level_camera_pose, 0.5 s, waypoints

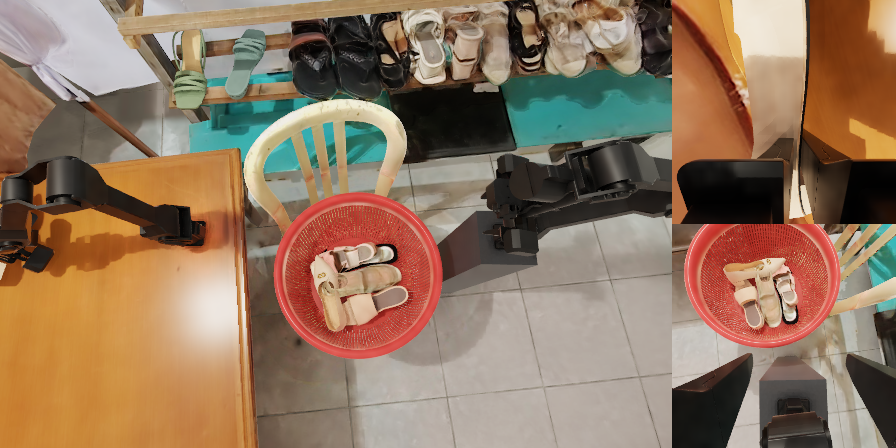R 296 719 222, -41 91 2, 4 0 100, 71. L -815 858 183, -73 69 3, 65 69 -32, 1. Camera 921, -1 96 27, 100 1 0
R574680305459591502504500600071 L296715296427569503565569468001

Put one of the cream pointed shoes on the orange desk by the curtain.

R574680306460592502504500600071 L296717295427569503564570468028
